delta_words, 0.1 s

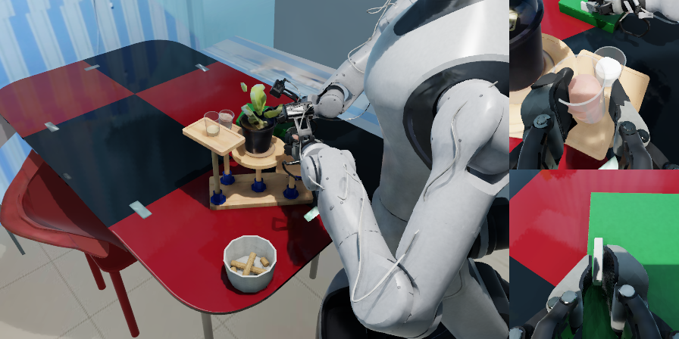R 39 791 1258, -88 42 24, 26 -1 97, 9. L 114 637 905, -17 33 93, 98 -6 20, 30. Camera 851, 0 63 78, 100 0 0

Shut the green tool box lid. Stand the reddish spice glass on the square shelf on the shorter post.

R right 1 down 1 near 1 open 23 L left 1 down 4 tipaway 0 close 6
